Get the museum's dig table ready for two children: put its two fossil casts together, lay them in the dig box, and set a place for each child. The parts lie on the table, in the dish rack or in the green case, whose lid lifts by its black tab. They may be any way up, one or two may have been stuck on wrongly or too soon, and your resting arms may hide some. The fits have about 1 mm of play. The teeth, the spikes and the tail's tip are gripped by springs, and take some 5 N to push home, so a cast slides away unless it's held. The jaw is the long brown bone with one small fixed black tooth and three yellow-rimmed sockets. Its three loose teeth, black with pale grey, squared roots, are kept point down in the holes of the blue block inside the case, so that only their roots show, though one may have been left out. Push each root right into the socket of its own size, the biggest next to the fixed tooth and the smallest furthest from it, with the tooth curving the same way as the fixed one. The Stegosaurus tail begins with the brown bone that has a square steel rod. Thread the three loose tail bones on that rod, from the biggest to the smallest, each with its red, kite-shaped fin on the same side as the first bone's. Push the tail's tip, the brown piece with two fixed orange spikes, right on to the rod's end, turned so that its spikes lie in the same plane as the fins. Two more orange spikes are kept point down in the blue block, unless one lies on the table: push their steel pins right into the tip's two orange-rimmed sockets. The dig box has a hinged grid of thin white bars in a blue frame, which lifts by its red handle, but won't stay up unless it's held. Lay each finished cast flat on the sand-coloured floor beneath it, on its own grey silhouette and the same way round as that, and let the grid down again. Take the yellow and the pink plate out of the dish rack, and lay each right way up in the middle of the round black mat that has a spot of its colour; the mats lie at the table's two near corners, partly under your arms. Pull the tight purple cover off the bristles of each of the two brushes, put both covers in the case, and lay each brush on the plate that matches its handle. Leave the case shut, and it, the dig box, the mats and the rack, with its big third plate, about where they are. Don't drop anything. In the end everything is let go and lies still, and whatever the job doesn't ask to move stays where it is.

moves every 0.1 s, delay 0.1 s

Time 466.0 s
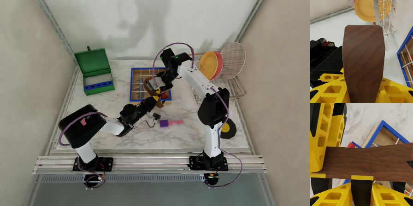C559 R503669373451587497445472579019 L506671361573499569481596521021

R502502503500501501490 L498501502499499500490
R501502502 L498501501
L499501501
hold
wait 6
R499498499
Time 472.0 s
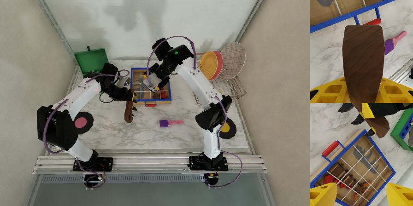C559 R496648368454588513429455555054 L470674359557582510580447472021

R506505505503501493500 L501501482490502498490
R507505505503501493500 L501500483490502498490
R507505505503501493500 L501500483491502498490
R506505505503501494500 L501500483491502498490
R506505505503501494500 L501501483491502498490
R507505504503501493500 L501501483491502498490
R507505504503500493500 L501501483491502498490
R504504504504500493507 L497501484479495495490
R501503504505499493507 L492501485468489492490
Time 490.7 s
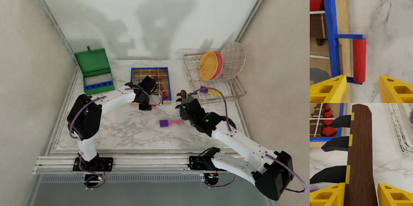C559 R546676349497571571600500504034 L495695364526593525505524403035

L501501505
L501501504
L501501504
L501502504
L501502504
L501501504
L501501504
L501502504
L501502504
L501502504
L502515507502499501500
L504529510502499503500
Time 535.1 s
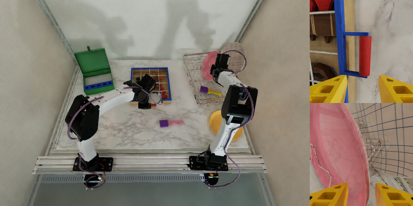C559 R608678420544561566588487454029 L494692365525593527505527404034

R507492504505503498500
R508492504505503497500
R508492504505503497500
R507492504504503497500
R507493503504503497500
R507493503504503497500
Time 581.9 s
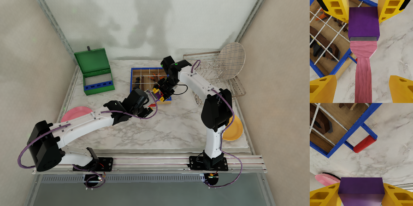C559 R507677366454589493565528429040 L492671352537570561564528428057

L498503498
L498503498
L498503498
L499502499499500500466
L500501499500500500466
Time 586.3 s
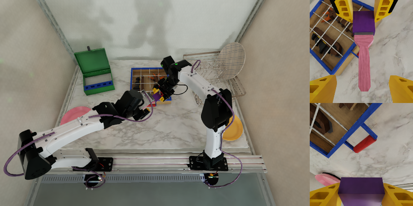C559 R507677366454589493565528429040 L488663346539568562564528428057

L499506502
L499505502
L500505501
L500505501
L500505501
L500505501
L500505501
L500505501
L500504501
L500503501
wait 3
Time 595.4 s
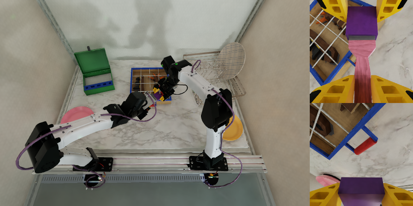C559 R507677367455589494564528429040 L492673353541565564565528429017

R529508531511507489490 L477525481491503512490
R528508530510507490490 L472524476491503512490
R528507530510507490490 L467522471491503512490
R521506524508505492490 L465518467492503511490
R516505520508504493490 L465516467492503510490
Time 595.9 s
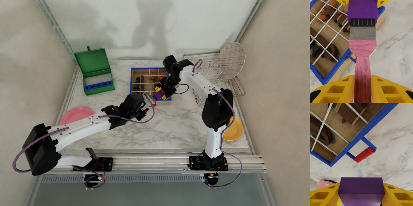C559 R510678370458591498563528428040 L489674351541566563564529429017

R510503513505502496490 L471509471494503507490
R502501505502500499490 L481501478497503503490
R495500497499497501490 L491491486501503499490
R495500497499497501490 L495491490501503498490
R494499495498497502490 L496492491501503498490
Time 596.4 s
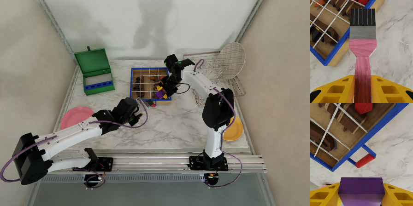C559 R512678372459591501562528427040 L481676344538569561563529428017

R493499494498496503490 L497493491501503498490
R492499493497496503490 L497492491501503497490
R492499492497496503490 L498490492502503497490
R492499491497496503490 L499489492502503496490
R492500489496495502490 L499489492502503496490
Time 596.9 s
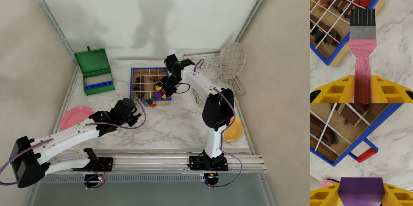C559 R510677371455589498562530427040 L481674344539567562564529429017

R493500490497496501490 L500491492502504497490
R494501491497496500490 L501492493502504497490
R495502493498496500490 L501494494501503498490
R496502493498497499490 L502494494501503498490
R497502494499497499490 L502494494501503498490
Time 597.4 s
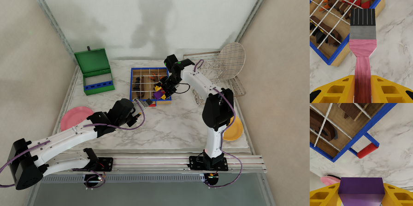C559 R509677370453588496562530427040 L480673343540566563564529429017

R497502494499497499490 L502494494501503498490
R497502494499497499490 L502493494501504498490
R497502494499497499490 L502493494501504498490
R497502494499497499490 L502494494501503498490
R497502494499497499490 L502494494501503498490
R497502495499497499490 L502493494501503498490
R499502496 L502493494501504498490
R500502498 L502493495501504498490
L502494494501503498490
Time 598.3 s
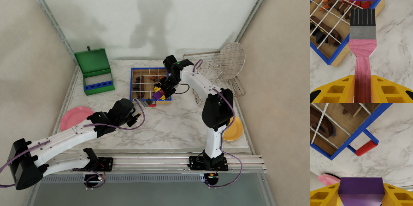C559 R508677369453588495564530429040 L480673343540566563564529429017

L502494494501503498490
L502494494501503498490
L502493494501504498490
L502493494501504498490
L502495495501503498490
L503497495500503499490
L503497495500503499490
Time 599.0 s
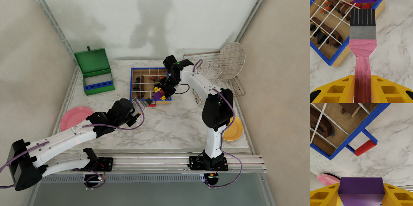C559 R509677368453588494564529429040 L480672343541565564564529429017

L503497495500503499490
L502497495500503499490
L503497495500503499490
L503497495500503499490
L503497495500503499490
L503497495500503499490
L503497495500503499490
L502497496500503499490
L501498497
L501499497
L500500498
L500500498
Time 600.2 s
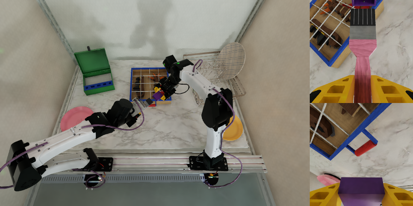C559 R509677369453588494564529429040 L480671342542565564564529428017

L500500498
L500500498
L500500498
L500500498
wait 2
L500502499
L499502499
L499502500
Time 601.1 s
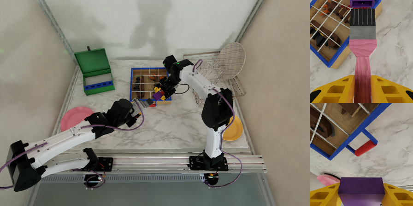C559 R508677369453588494564529429040 L481671342543564563563529428017

L478509498499486500490
L457517496498472501490
L443519498498461499490
L437516503499454497490
L434513508501450496490
L431511508502448495490
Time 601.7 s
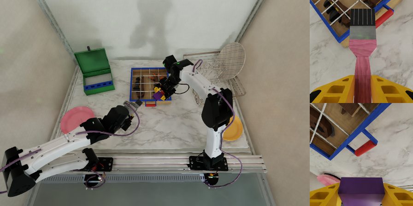C559 R508677369453588494564529429040 L467676340525565571582525449017

L430513507503448497490
L429515505502449498490
L430511505503449498490
L433506504504449497490
L435504503504450497490
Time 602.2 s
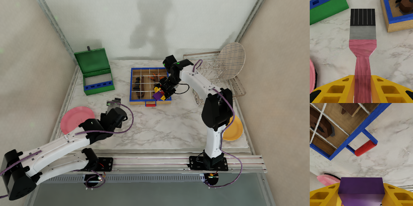C559 R508677369453588494564529429040 L447680342488565575598518500017

L435501502505451497490
L436499502506451497490
L438499501506452497490
L441503499503454497490
L443507497501455496490
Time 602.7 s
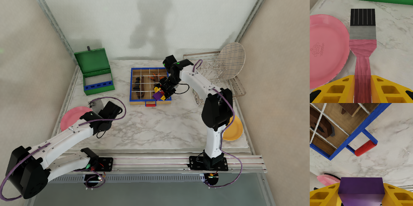C559 R508677369453588494564529429040 L423685343452568555580508560017

L444507496501456496490
L445507495500456496490
L448507495500458496490
L451508495499460497490
L458514499501465497490
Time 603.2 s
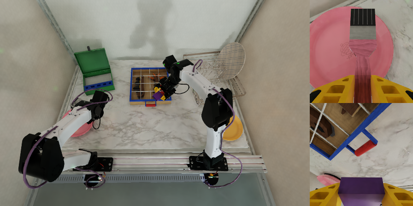C559 R508677369453588494564529429040 L404689343436572527541503591017

L463521502503469497490
L476533497500479499490
L485541493499486501490
L492541493499493502490
L494539491498495502490
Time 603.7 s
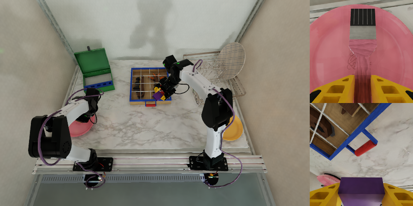C559 R508677369453588494564529429040 L394700342435576508514502599017

L494527496499496503490
L494518499500496503490
L494511497500496503490
L495512494498497502490
L495511493496498502490
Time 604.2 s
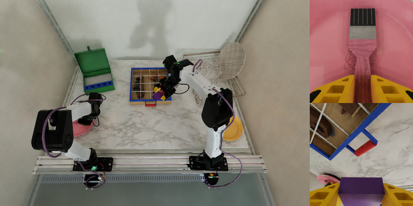C559 R508677369453588494564529429040 L394707342434575508512501599017

L495510492495498502490
L496510492496498502490
L496510492496497501490
L496507494497498501490
L497504496498499501490
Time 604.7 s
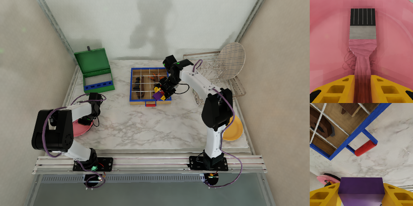C559 R508677369453588494564529429040 L394707343434575508512500599017

L496504496
L496504496
L496504496
L496504496
L496504496
L497504496
L497504495
L498504495497499501490
L498504494497499501490
L498504494497499501490
L498504494497499501490
L498504494497499501490
L498504494497499501490
L498503494497499501516
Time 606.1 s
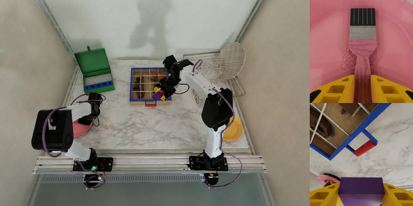C559 R508677369453588494564529429040 L393707343434574509512499599017

L498503494497499501516
L499502495498499500514
hold
hold
hold
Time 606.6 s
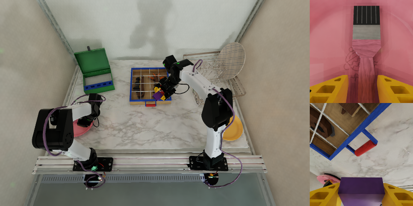C559 R508677369453588494564529429041 L393708342434574507511501599031

R495495492487508504490 L503474499501500503500
R490491484475516508490 L505450499502500506500
R486490476466521511490 L518438500504503501500
R487492470460522511490 L529434502507506495500
R487487475466520513490 L544447496507514489505
R487482481472518514490 L555461491505521484505
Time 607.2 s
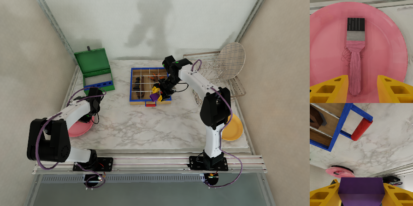C559 R504675363444580481550515415041 L399693345436575516516492598032

R490483486479514512490 L566467492507526480506
R493484490485511510490 L571467496510527477500
R496484495492507508490 L576463503515529474506
R499486497497503507490 L580458509519529472500
R501491499499502504490 L582456510519530472506
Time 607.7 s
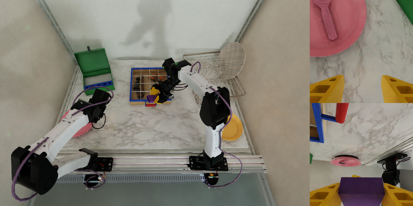C559 R500673359435570472539499408041 L424682343466583544542471586041

R503496501499501502490 L583453510520531472500
R503496501 L583456509519531472506
R503496501 L583459506519531472500
R503496501 L585456506520532471506
R503496501 L586453505521532470500
